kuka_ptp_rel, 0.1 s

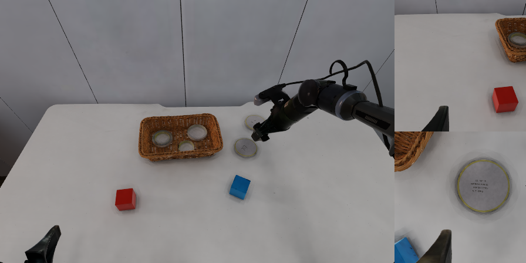R joints 8 106 -79 7 45 -28, 438 -227 166, 33 17 -93, 50 -86 2, 100. L joints 3 0 -28 -4 61 4, 117 301 304, 87 -2 -50, -2 -100 0, 100. Camera 5 16 688, 64 -3 -77, -5 -100 0

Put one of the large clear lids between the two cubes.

R: PTP_REL {A1 0.13, A2 1.37, A3 -0.65, A4 -0.01, A5 -0.08, A6 -0.05}
